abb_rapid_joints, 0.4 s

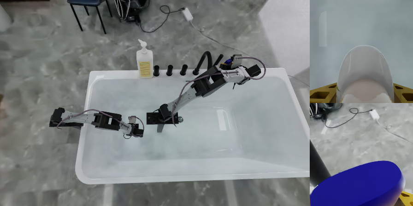R joints -69 131 105 -34 -60 -55, 322 -742 604, 90 8 -42, 8 -100 -2, 53. L joints -99 176 99 -18 -27 -98, 22 -80 164, 47 -1 -88, -3 -100 -1, 39. Camera -235 -241 1383, 35 -2 -94, -3 -100 1
T_ROB_R: MoveAbsJ [-68.8,130.6,105.0,-34.0,-60.1,-55.0], vmax, fine, tool0;
T_ROB_R: g_MoveTo 53.1;
T_ROB_L: MoveAbsJ [-98.5,176.0,99.3,-17.6,-27.4,-97.9], vmax, fine, tool0;
T_ROB_L: g_MoveTo 39.1;

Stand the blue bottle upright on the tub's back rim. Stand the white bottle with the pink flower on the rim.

T_ROB_R: MoveAbsJ [-69.5,130.9,114.4,-45.2,-60.0,-56.5], vmax, fine, tool0;
T_ROB_R: g_MoveTo 12.5;
T_ROB_L: MoveAbsJ [-98.5,165.0,89.9,-19.6,-27.3,-97.9], vmax, fine, tool0;
T_ROB_L: g_MoveTo 0.0;
